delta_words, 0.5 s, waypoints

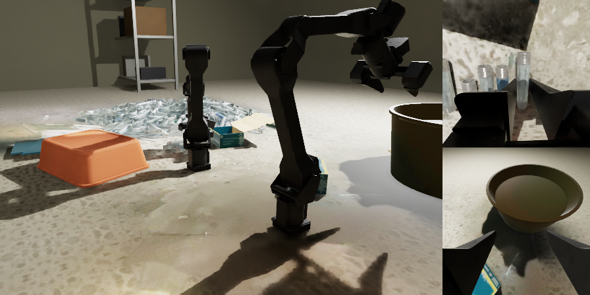R 454 100 866, 64 65 40, 53 0 -85, 86. L -103 372 1269, 0 100 1, 55 1 -83, 18. Camera 389, 0 28 96, 100 0 0

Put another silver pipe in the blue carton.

R right 0 tipaway 0 L right 15 up 52 away 17 cw 1 close 11
